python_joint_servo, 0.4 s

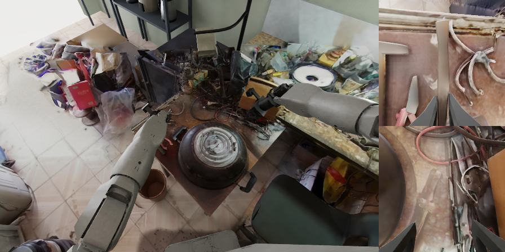R joints -52 -48 83 56 -53 -27 34, 660 -373 119, 25 37 -89, 63 -77 -14, 59. L joints 33 9 -41 -49 83 16 -43, 737 97 81, 51 3 -86, 48 -84 26, 12. Torso joints -41. Base. Head -12 58. Camera 170 46 915, 52 -10 -85, -22 -98 -2
right.servo_j([-0.901, -0.844, 1.456, 0.974, -0.929, -0.469, 0.597])
right.gripper.move(0.059)
left.servo_j([0.570, 0.159, -0.707, -0.849, 1.451, 0.286, -0.756])
left.gripper.move(0.012)
torso.move(-0.041)
base.move(0.000, 0.000, 0.000)
head.move(-0.211, 1.011)

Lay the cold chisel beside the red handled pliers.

right.servo_j([-0.899, -0.828, 1.476, 0.966, -0.885, -0.452, 0.545])
left.servo_j([0.602, 0.121, -0.730, -0.757, 1.424, 0.262, -0.766])
left.gripper.move(0.000)
